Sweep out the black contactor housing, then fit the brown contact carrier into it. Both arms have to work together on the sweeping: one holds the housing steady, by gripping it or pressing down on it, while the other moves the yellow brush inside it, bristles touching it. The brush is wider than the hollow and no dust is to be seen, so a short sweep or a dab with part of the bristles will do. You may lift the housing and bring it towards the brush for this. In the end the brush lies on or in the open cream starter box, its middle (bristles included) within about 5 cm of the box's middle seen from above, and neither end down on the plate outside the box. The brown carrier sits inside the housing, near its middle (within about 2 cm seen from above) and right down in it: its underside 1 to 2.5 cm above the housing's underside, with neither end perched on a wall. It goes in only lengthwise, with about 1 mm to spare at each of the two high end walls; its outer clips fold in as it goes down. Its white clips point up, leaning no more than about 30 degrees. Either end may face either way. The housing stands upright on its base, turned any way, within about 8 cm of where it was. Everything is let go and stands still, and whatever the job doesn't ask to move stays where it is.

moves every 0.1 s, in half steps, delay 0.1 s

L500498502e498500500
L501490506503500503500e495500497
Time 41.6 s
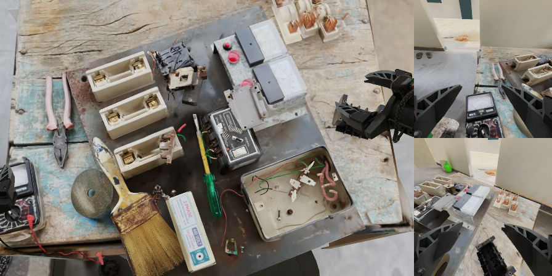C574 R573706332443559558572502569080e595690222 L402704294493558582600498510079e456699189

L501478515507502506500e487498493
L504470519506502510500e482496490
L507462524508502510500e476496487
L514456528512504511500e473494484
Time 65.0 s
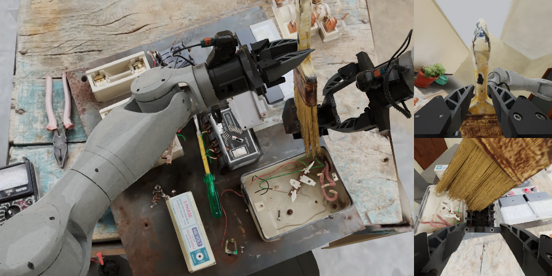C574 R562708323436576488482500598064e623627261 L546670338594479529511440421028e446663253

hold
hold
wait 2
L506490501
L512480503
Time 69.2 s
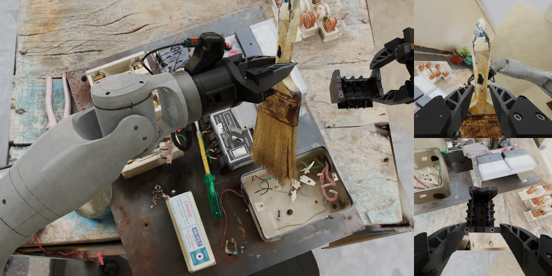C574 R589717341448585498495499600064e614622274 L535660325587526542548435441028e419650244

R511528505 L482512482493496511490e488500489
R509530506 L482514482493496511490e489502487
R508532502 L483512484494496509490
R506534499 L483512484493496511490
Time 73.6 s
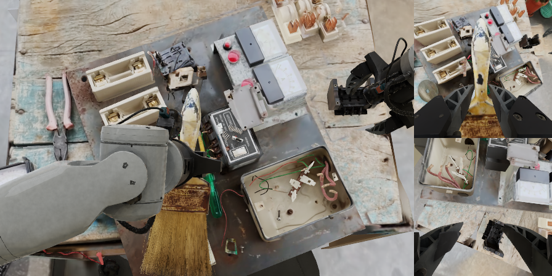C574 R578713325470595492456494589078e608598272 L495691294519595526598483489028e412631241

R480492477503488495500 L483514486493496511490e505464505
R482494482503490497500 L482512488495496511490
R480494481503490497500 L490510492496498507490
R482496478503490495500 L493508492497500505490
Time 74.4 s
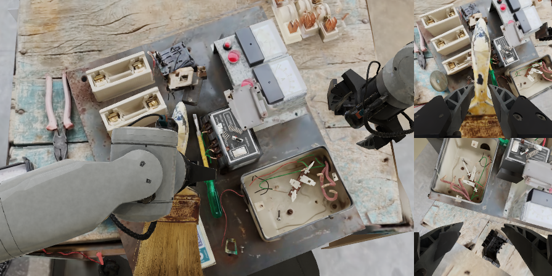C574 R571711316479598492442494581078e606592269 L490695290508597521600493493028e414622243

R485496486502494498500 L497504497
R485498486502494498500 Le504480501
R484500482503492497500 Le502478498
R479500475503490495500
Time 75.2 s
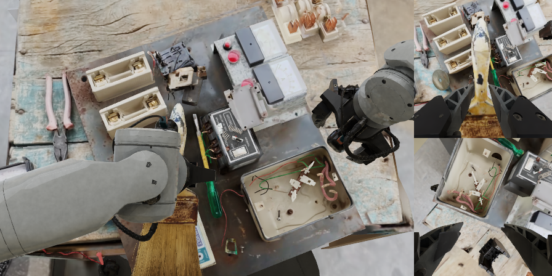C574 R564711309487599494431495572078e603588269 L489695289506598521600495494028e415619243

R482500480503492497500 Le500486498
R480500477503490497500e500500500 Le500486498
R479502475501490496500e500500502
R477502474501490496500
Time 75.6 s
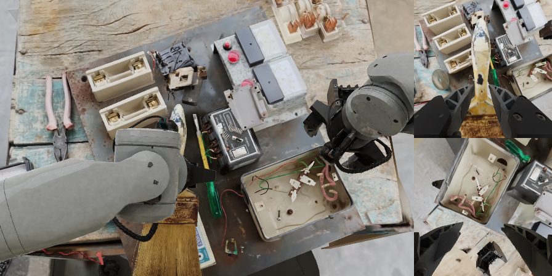C574 R561711305490599496426496568078e602587269 L489696289506598520600495494028e415618243

R479502473501490496500
R481502473501490496500
R482502478503490497500
R489502485500494498500
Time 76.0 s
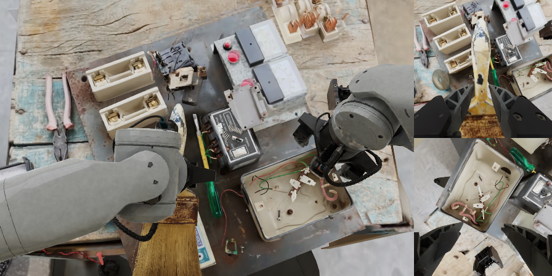C574 R557711301494600497422497562078e601586270 L489696289506598520600495494028e415618243

R489502485500496498500
R489504483500496498500
R488504481500494498500
R489502483500494498500
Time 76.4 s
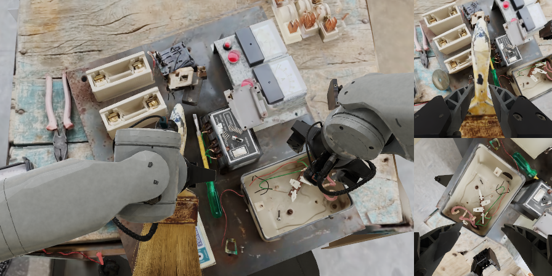C574 R555711298496600498420498560078e599586271 L489696289506598520600495494028e415618243

R489502485500494498500
R490502488
R492502488500496498500
R492502488
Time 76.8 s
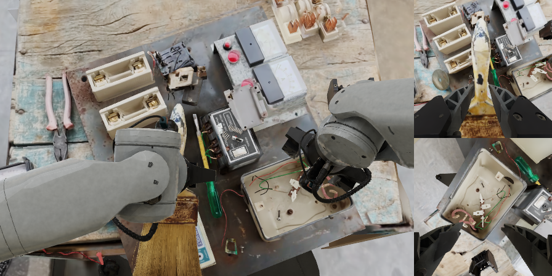C574 R553711296497600499418498557078e598585271 L489696289506598520600495494028e415618243

R492502488500496500500
R492502490500496500500
R492502490500496498500
R492502490
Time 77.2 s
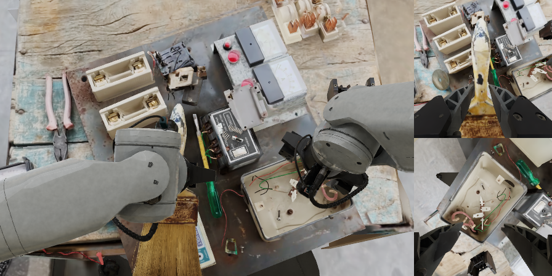C574 R552712295498600499416499555078e597585272 L489696289506598520600495494028e415618243

R494502489500496498500e501504504
R494502489
R493502486498496500500
R493502486
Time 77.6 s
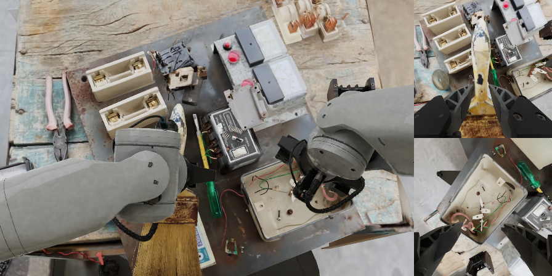C574 R551712293499600500415499553078e596585273 L489696289506598520600495494028e415618243

R494502489500496498500
R496502491
R497502493
hold
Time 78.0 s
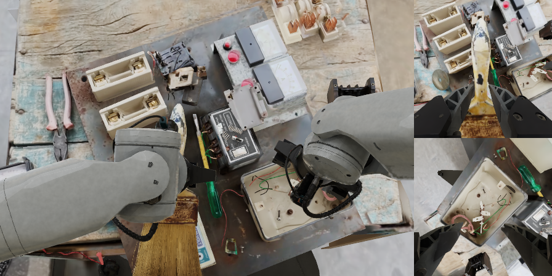C574 R550712292500600501414500551078e595585274 L489696289506598520600495494028e415618243

hold
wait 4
R498512498498502500487
R497524495498502500487
R497522497500500500492
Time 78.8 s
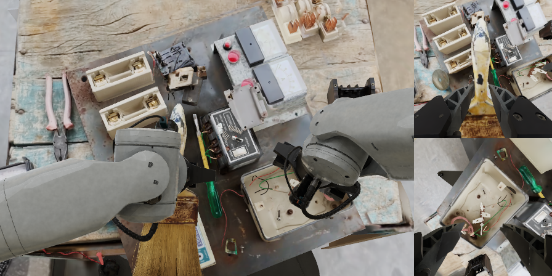C574 R550713291500600500414500552070e594586275 L489696289506598520600495494028e415618243

R497524497500500500485
R494526499500502500486
R495524497500502500492
R495524495500500500485
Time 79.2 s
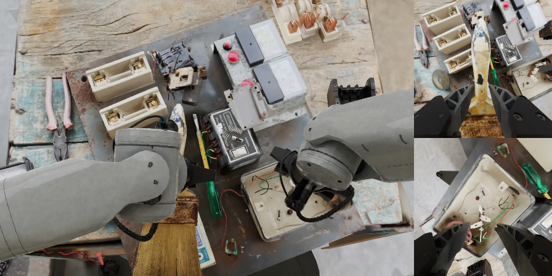C574 R549718291500600500415500552053e593589279 L489696289506598520600495494028e415618243

R495526497500500502485
R497524497498500500492
R498522498
R498522500e503522513
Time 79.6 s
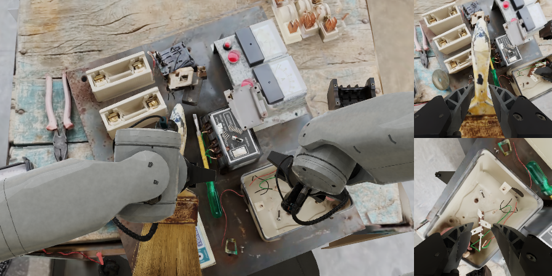C574 R548723290500600500415500553039e591593282 L489696289506598520600495494028e415618243

R500522500e506522511
R500518500
R502516500500500502492
R502514500502500502492
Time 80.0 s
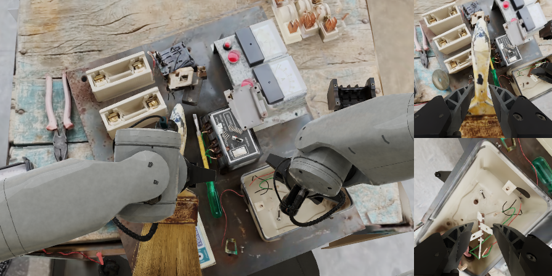C574 R548727290500600499415501552037e591597285 L489696289506598520600495494028e415618243

R505514497500502500495
R505512497
R502510498500500500492
R502510500500500500493
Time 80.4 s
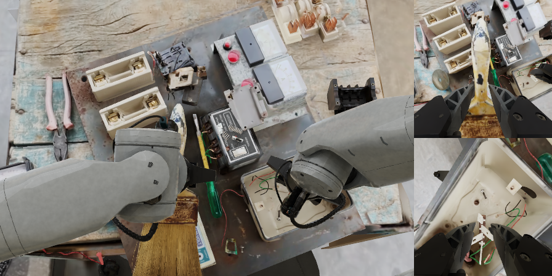C574 R549729289500600500415500553030e591598286 L489696289506598520600495494028e415618243

R502510500
R502510500
R502508500
R502506500
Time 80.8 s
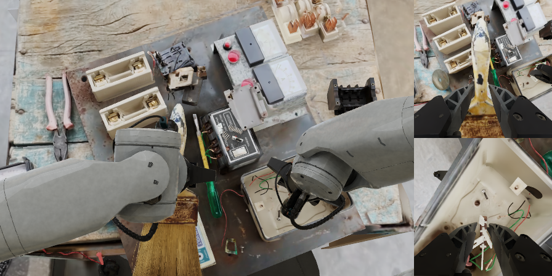C574 R549731289500600499415501553025e591600287 L489696289506598520600495494028e415618243

R502506502
R502508502
R500510502
R500510502
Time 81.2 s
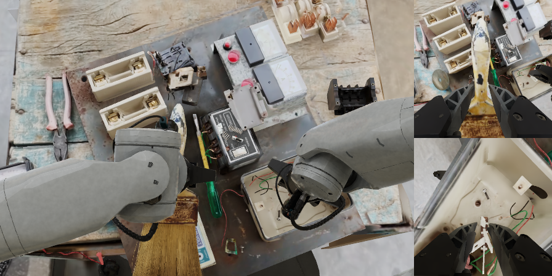C574 R550733289500600499415501553025e590601287 L489696289506598520600495494028e415618243

R500510502
R499510504
R499506504
hold
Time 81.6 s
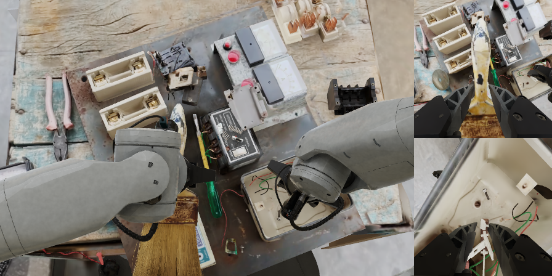C574 R550735289500600499415501553025e590602288 L489696289506598520600495494028e415618243

hold
hold
hold
hold
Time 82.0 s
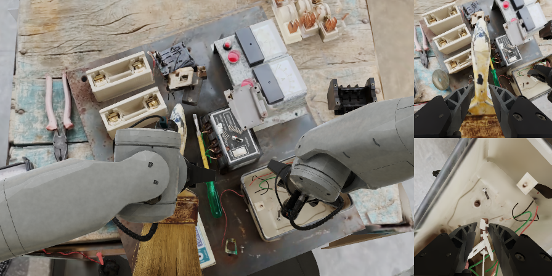C574 R550735289500600499415501553025e590602288 L489696289506598520600495494028e415618243

hold
R498500500500500500475
R498500500500500500475
R500500498500500500486
R500500498500500500486
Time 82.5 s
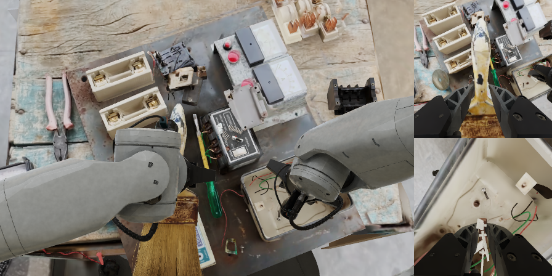C574 R549735289500600500415500553015e590602288 L489696289506598520600495494028e415618243

R500500500500500500486
R502488500
R500476498
R500470500
R500468502
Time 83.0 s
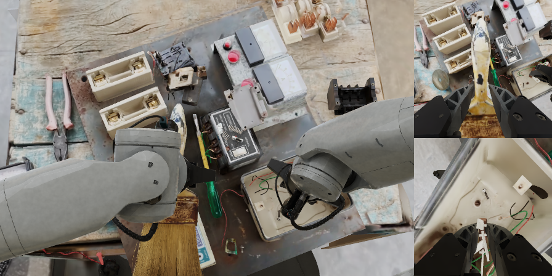C574 R549732289500600499415501553015e590600287 L489696289506598520600495494028e415618243

R500478502
R500478502
R500474498
R500468502
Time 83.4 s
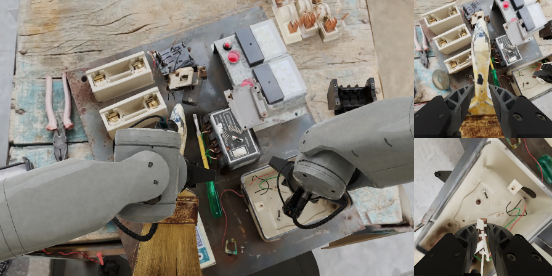C574 R549727289500600499415501553015e592597284 L489696289506598520600495494028e415618243

R500468502
R500468502
R500468502e522486476
R500468502e522488474
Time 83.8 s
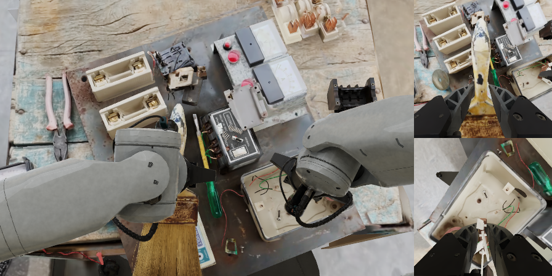C574 R550721289501600499415501553015e594593280 L489696289506598520600495494028e415618243

R498474502
R499474504500502502490
R503472505500504502490
R504468509502506500490
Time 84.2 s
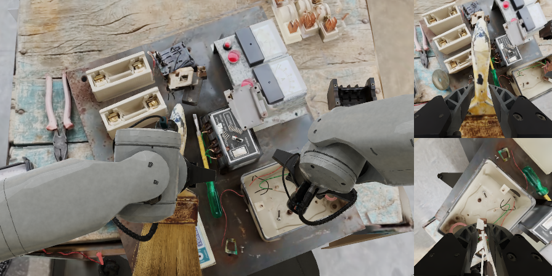C574 R550716289500600499415500553015e597590276 L489696289506598520600495494028e415618243

R502468509
R502470509500504502490
R501480506
R507490516500510500490
